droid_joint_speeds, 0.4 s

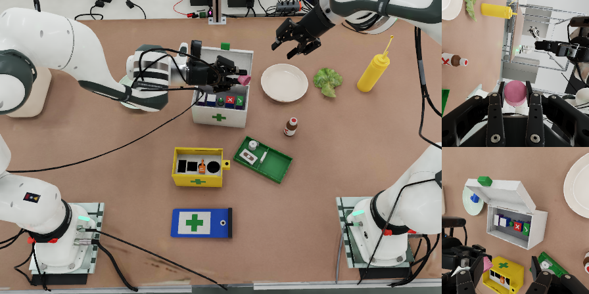R joints 53 -13 -27 -129 34 129 7, 452 -198 344, -1 59 -81, -2 -81 -59, 66. L joints -11 20 -34 -120 -115 130 50, 398 -76 291, -3 -99 -12, 14 -12 98, 35. Camera -231 7 1070, 44 -1 -90, -3 -100 0

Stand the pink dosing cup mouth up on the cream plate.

[0.14, -0.10, -0.02, -0.13, 0.41, 0.13, -0.24, 0.25, 0.08, 0.02, -0.08, 0.00, 0.04, 0.02, -1.26, 1.00]
